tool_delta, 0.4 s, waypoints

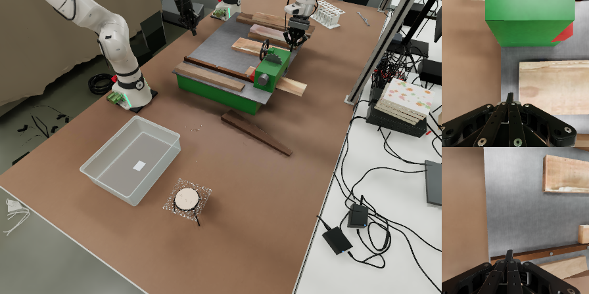R -143 636 1203, 27 95 -15, 84 -31 -46, 0. L 366 722 1177, -10 98 -16, -88 -1 47, 0. Camera 868, -1 80 60, 100 1 0

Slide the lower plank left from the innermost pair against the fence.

R500500500500500500501 L505493530501504502500
